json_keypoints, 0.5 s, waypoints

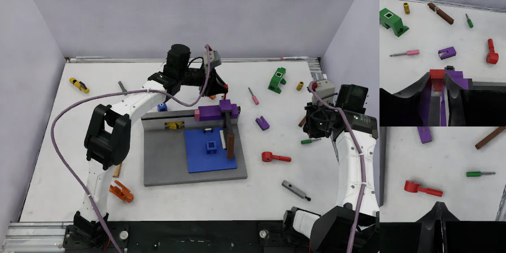R 280 -353 203, 63 14 -76, 20 -98 -1, 0. L 440 -109 206, 7 -98 -20, -99 -8 7, 17. Camera -168 9 954, 52 0 -86, -1 -100 0
{"right": {"points": [204.0, -369.8, 294.5, 277.8, -343.3, 203.1, 281.8, -362.9, 202.8]}, "left": {"points": [431.4, 8.6, 230.0, 421.1, -110.2, 207.2, 458.3, -107.0, 204.6]}}

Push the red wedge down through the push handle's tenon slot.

{"right": {"points": [204.0, -369.8, 294.5, 277.7, -343.3, 203.1, 281.7, -362.9, 202.8]}, "left": {"points": [430.8, 7.3, 218.4, 429.0, -111.0, 195.9, 448.9, -109.4, 194.6]}}
